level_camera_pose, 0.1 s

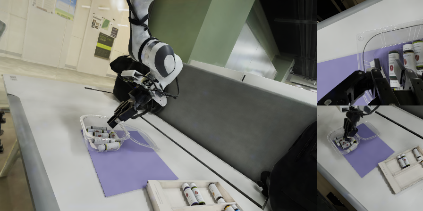R -85 247 536, -44 81 -40, -40 22 89, 27. Camera 345, 9 24 97, 94 -34 0
R479562384456581460460522589027

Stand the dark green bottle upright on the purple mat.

R477571387446576464459514590027
